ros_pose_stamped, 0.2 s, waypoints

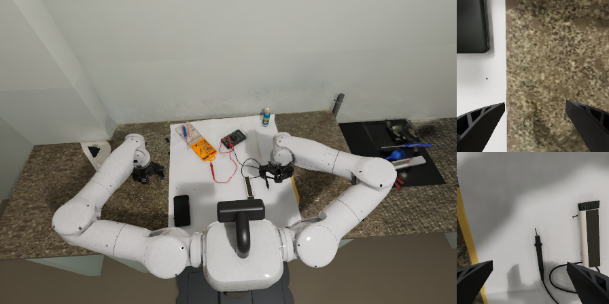R 358 -192 110, 0 1 -100, 9 100 1, 79. L 380 370 110, 1 1 -100, -10 100 0, 80. Camera -163 39 1138, 55 -3 -84, -6 -100 -1
right_pose: {position: {x: 0.3578, y: -0.1922, z: 0.1104}, orientation: {x: -0.046, y: -0.999, z: -0.003, w: 0.001}}
right_gripper: {position: 0.0792}
left_pose: {position: {x: 0.3801, y: 0.3700, z: 0.1098}, orientation: {x: -0.048, y: 0.999, z: 0.002, w: 0.003}}
left_gripper: {position: 0.0796}

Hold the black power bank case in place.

finished: true
